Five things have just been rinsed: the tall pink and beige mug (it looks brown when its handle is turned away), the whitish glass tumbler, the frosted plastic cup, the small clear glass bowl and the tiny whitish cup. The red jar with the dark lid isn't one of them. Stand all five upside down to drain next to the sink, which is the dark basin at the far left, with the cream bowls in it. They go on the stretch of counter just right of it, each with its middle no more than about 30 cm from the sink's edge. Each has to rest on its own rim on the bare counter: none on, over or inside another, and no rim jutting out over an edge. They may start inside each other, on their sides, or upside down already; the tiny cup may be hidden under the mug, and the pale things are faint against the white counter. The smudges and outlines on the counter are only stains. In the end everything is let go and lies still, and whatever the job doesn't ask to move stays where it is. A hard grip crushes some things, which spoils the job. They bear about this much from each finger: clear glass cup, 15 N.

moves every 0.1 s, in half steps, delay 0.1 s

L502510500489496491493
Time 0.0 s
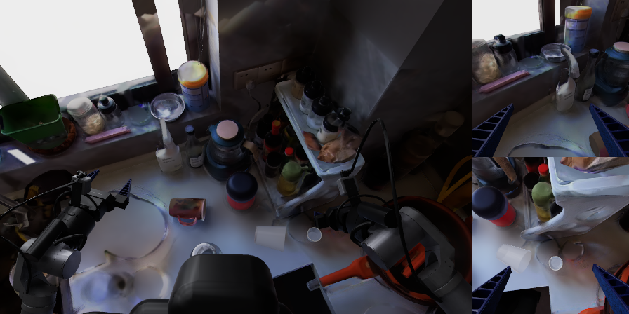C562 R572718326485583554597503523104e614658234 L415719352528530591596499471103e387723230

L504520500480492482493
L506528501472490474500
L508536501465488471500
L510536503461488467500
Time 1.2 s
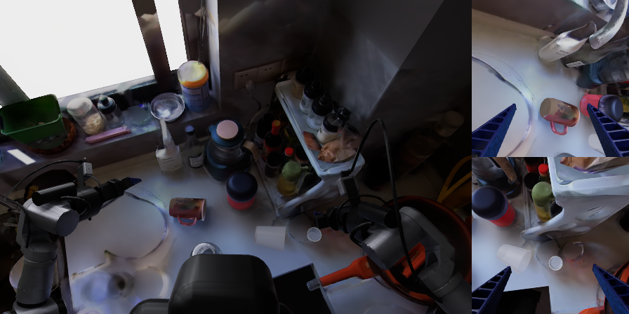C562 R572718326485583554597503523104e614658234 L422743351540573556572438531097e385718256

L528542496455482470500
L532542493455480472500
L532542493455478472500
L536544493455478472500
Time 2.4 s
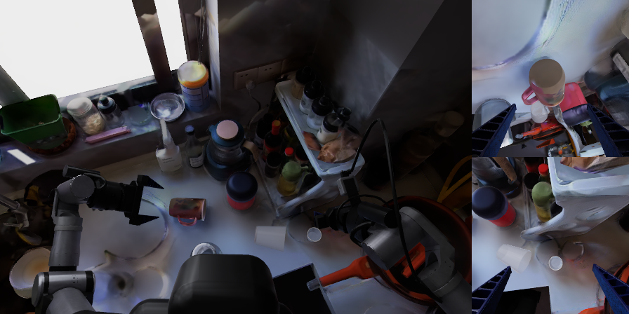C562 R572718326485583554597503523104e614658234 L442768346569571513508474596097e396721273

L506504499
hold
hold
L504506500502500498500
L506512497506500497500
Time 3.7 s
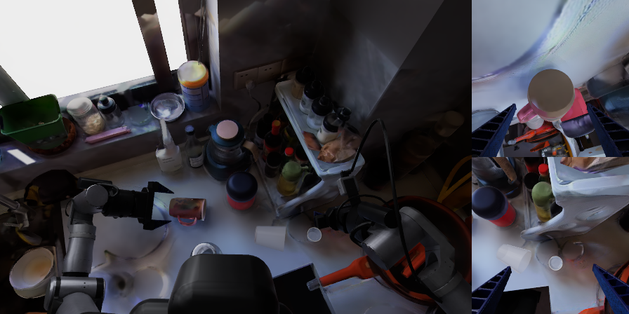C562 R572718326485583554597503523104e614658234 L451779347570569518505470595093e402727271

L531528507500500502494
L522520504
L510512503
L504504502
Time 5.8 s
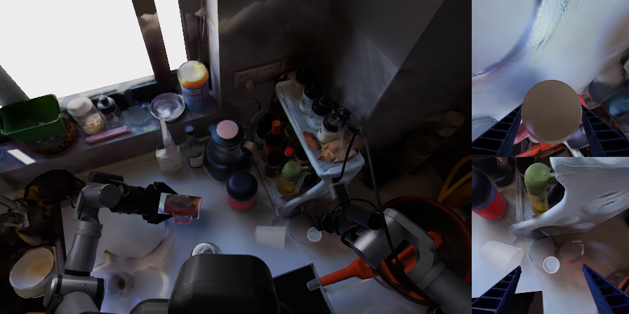C562 R574739328487585551596498527078e614656242 L449774348554581521516466593074e399724271

R508622477490494499500 L416464499517510551490
R510620473490492499500 L408464500517510551490
R511614471490492499500 L394466499517508551490
R509606471490492499500 L385466498517508551490
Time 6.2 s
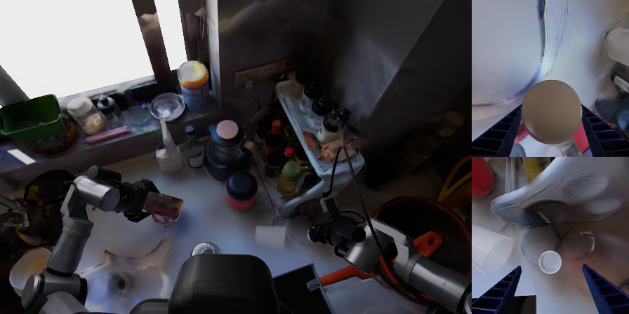C562 R575762324485588546594499533078e612655252 L429768348523593528535465587074e390717269

R510586475492492501500 L377470493515508551490
R508570477494494501500 L377470489513510551490
R507538487 L376474487513510553490
R501512494 L378478487513508553490e456452460
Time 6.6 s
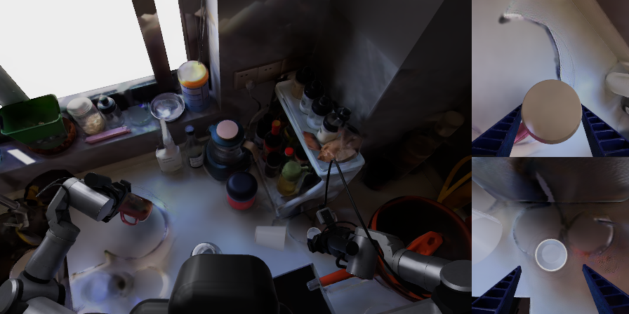C562 R576776320484589542593500537078e610656261 L403762346489592537551473581074e381708264

L388484484513510551490e462456459
L394488483513510551490
L414498485510508549490
L431502488510508547490
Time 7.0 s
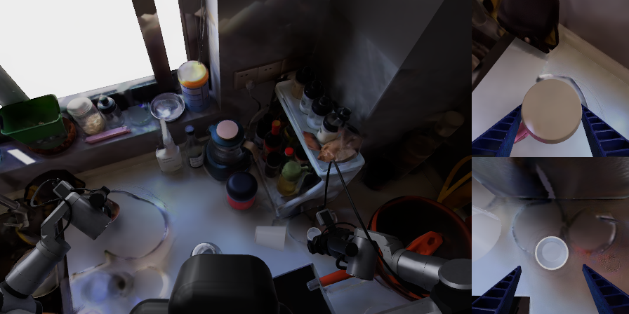C562 R576776320484589542593500537078e610657262 L381759344459578547564488576074e376703257

L455508490507508538490
L469510491507506530490
L486506497503502516490
L498504498
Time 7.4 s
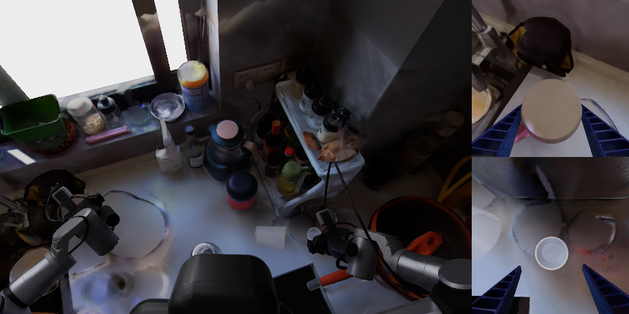C562 R576776320483589542593500537078e610657262 L375762342446566552568499573074e375703254

L498494502
L496494502
L496494502
L496496502
L498496502
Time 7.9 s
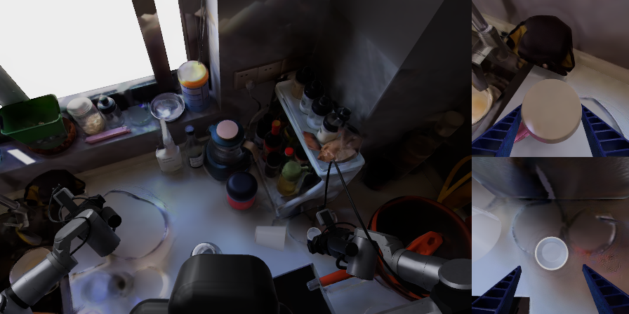C562 R576776320483589542593500537078e610657262 L374761342446566552568499573074e375704254

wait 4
R497514506 L500510500
R495528512 L500520500
R493540517500498500486 L502530498
R494544521500498500486 L502530498
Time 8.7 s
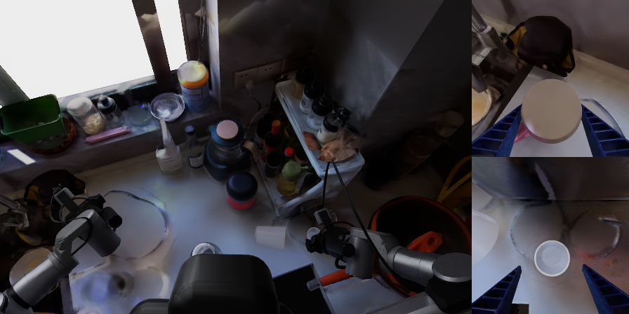C562 R576781323483589542593500537072e609660266 L374763343445565552568499573074e376705254

R493538517498500500492 L502526496
R495530514 L502522498
R497516508 L502514498500500498522
R500506502 L502508498500500498522
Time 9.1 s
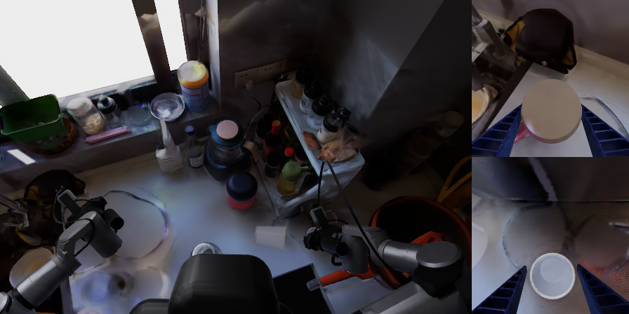C562 R574787325483589541593501537065e607664272 L374767343445565552568499573078e377706254

L502506496500500498517
L502506496
L504506496
L504506496
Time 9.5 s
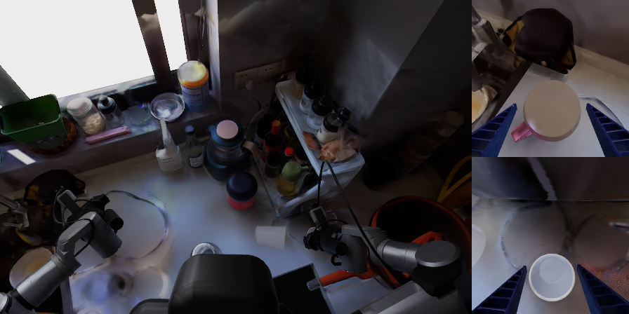C562 R575787325483589541593500537065e607665272 L374767343446565553568498573095e377706254

L502506496
L502504496
L502504498
hold
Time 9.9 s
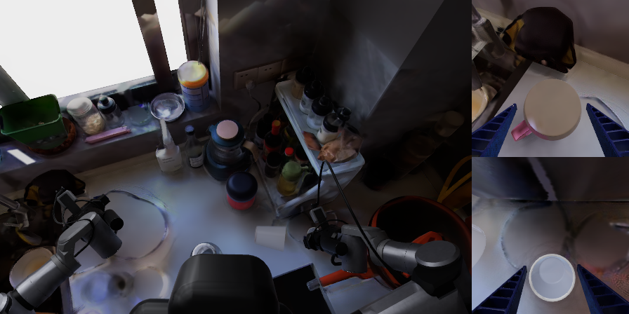C562 R575787325483589541593500537065e607665272 L374767342446566552568498573095e376706254

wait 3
R500500500500500500468
R500500500500500500468
R500500500500500500481
R500500500500500500484
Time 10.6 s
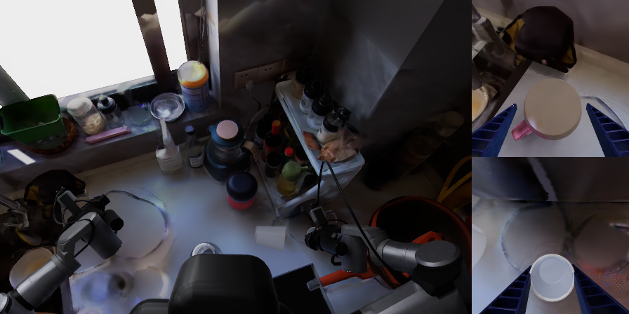C562 R574787326483589541593500537050e607664271 L374767342446566552568498573095e376706254

R496480498502498504484 L504478498
R492460497505496508484 L506456495
R479438494510494517490 L510434499502504496493
R467428491512490525490 L516432499501508490493
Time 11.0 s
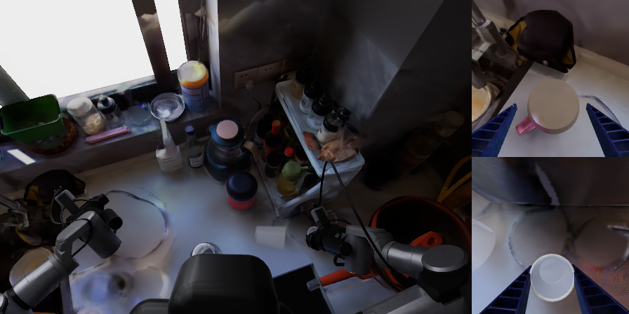C562 R572780325476587544591505540050e609661266 L376761341448568552569497573093e374702253

R452424484515488531490 L530436497500512480495
R442424481517488535490 L544446496500516472500
R434428476515488535490 L560454495499522464490
R429432474513488531490 L574462491498524458490
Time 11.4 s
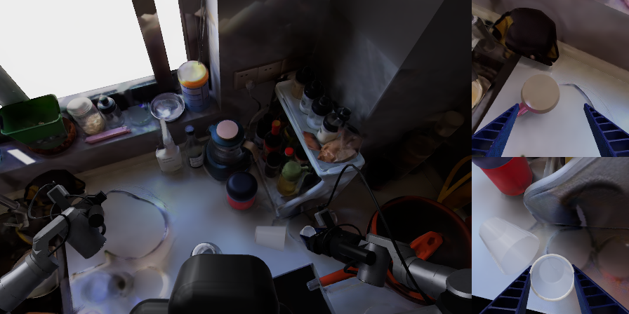C562 R561765321453573549584521550050e612656254 L386751339470578555574482565085e370693248

R426434476513488529490 L583462489498524458494e494492460
R426436478513488529490 L591464488498524456500e501512468
R424440481511490529490 L599464485500524454492
R424442483510490527490 L597464483500524454492
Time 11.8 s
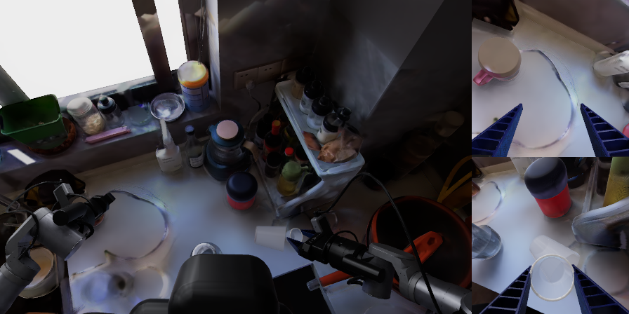C562 R546752316435557550574533558050e613655248 L406745336508583556574458552076e370692241

R418440483511490529490 L596464477500524454495
R412440484511490529490 L592464476500524454500
R404444484511488531490e520580456 L590464472498524454500
R398444483509488533490e530626427 L588462472498524454500
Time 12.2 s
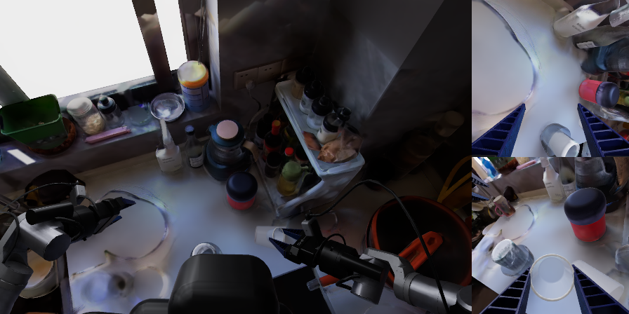C562 R530741313422541548563541566050e613656251 L427738330546574549563434541072e372698238

R379428491514488543490e531668419 L584460473500524454500
R351410491517486553490e525706421 L580462469498524452500
R329398495517486561490e516748428 L573464467498526452500
R317388502520486567490e498784432 L568464470500526454500
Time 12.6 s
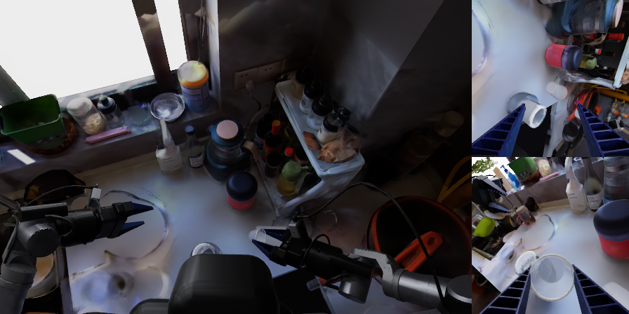C562 R514734311413525543550547573050e612667258 L444730323577553536543415532072e376708239

R320384510520490570490e476804434 L562466470498524454500
R345396518518492565490e449802428 L560468471498526452500
R401438515509494539490e440746413 L554470475498526452500
R429466512508494523490e437706403 L550472477498526452500
